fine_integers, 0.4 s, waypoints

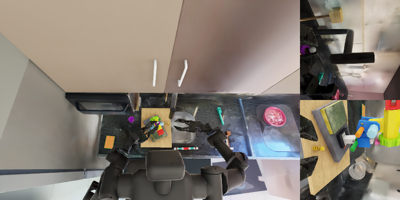R 402 -156 70, 24 91 -34, 97 -23 6, 33. L 355 1 273, 64 -76 -7, -77 -64 0, 13. Camera 77 58 1347, 39 -1 -92, 0 -100 1
40197,-15561,7027,-16525,-13577,-12142,3271,35456,52,27319,17739,-8272,16471,1289

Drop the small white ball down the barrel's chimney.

40184,-15619,6608,-16588,-13145,-11970,3136,35440,49,27319,17747,-8254,16468,0
